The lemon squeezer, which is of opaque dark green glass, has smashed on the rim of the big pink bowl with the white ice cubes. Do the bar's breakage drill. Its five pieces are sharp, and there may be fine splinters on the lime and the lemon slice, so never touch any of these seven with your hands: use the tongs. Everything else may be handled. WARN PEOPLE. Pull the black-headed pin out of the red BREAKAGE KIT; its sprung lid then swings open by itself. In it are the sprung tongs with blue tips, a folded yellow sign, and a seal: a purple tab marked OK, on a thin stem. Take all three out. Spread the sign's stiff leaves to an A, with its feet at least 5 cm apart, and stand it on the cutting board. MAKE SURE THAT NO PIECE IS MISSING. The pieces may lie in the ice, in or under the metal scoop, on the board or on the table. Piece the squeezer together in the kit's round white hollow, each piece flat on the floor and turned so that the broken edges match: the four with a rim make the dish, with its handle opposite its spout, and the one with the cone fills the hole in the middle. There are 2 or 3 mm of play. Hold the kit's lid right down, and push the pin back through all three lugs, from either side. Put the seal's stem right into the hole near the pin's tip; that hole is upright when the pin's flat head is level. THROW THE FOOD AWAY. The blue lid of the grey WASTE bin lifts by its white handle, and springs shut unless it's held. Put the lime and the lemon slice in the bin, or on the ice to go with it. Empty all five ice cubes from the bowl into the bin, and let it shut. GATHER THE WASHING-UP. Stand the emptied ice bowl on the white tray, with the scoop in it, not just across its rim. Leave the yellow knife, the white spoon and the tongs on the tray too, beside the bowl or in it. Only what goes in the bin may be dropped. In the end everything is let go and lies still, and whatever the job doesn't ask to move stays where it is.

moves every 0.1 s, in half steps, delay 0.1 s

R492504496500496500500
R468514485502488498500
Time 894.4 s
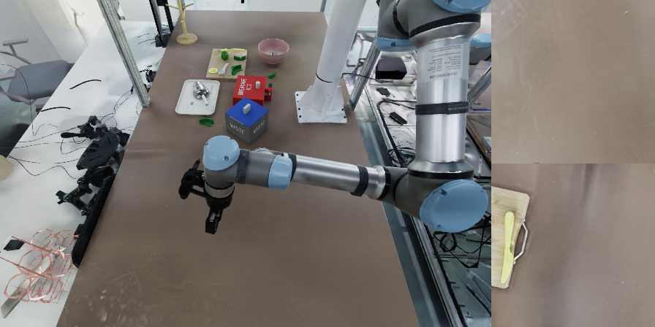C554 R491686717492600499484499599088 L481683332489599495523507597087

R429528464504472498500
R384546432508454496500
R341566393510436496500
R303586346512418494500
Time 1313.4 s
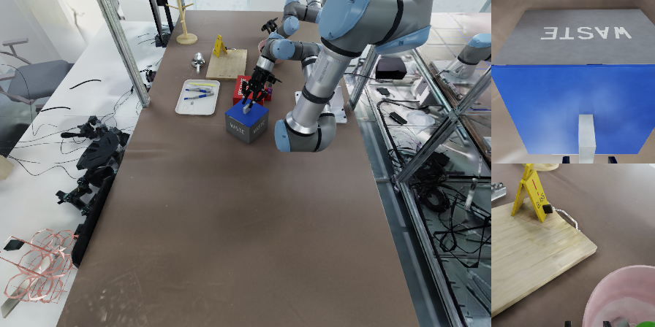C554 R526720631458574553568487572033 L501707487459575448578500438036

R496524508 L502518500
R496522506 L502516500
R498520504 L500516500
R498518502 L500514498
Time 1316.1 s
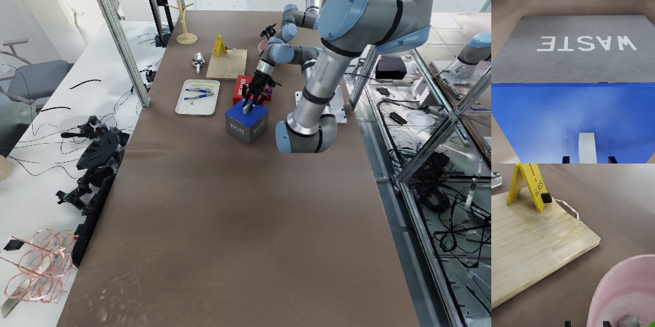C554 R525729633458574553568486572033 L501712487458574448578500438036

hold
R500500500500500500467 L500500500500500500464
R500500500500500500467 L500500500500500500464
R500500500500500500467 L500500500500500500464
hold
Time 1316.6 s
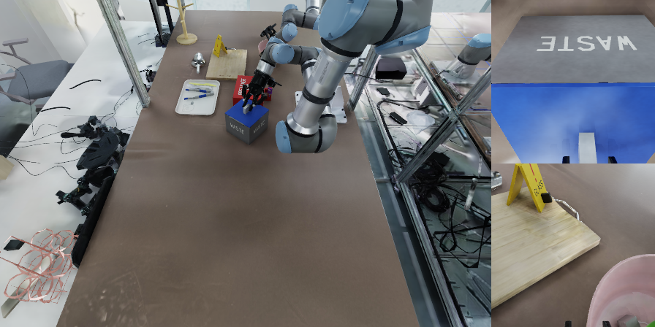C554 R525729633458574553568486572025 L501712487458574448578500438032

R500500500500500500482 L500500500500500500471
R500500500500500500495 L502500498500500500485
R500500500500500500495 L502500498500500500485
R500500500500500500495 L502500498500500500485
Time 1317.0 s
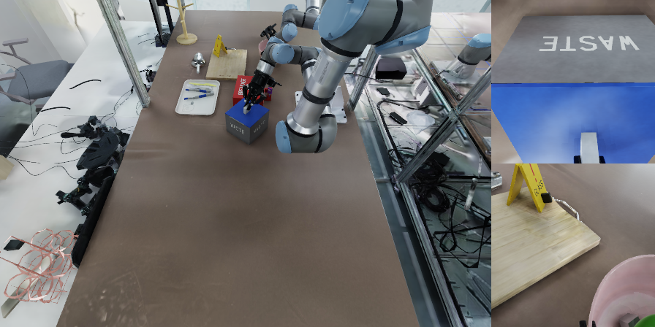C554 R525729633458574553568486572006 L501711487458574448578500438015

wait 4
R500492500 L496490494
R500486500 L492480490
R500478500 L488470486
R498478498 L486472486
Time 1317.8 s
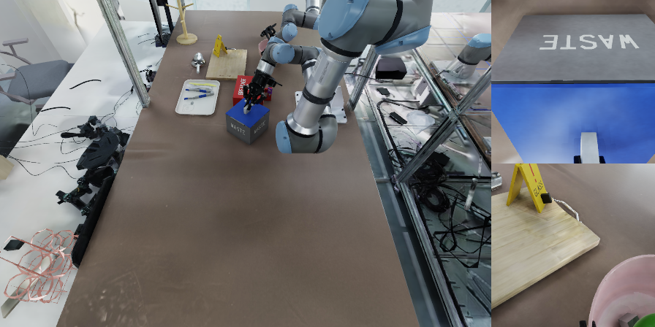C554 R526729633458574553568486572006 L501711486458575448578500438015

R498478498 L483470482
R498478500 L479468481
R498476500 L477466477
R498476500 L477464475
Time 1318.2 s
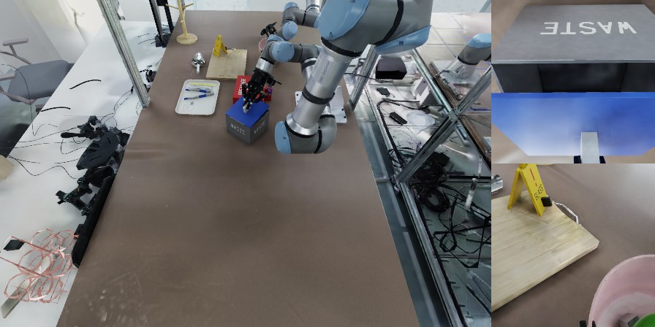C554 R526726633458574553568486572006 L500707485458575448578500438016

R498472500 L475466473506500496490
R498470500 L473468471512500490490
R498470500 L473470471518500485490
R500464500 L473474471525500479490
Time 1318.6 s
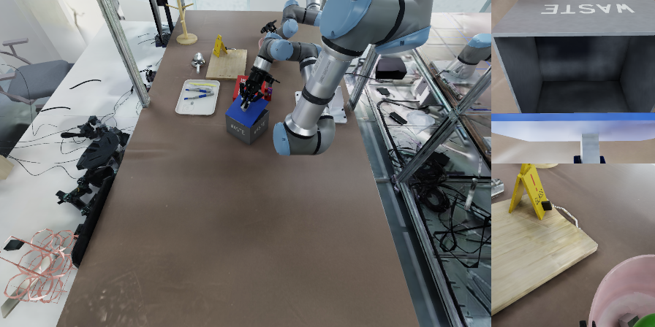C554 R525723633458574553568486572006 L498703481460576449578500438016

R500460500 L473478473533500475490
R500456500 L473480473539500471490
R498454500 L475482473541500469490
R498464498 L479486479533500475490
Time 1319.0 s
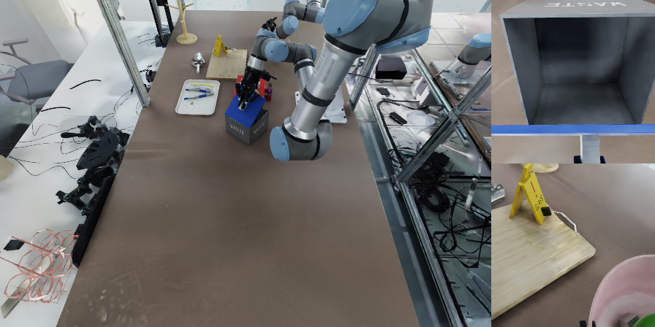C554 R526719633458574553568486572006 L495701478468586459578500438015

R498466498 L479488481531500475490
R498468498 L481490481529500477490
R498468500 L481492483529500479490
R498468500 L481494483529500479490
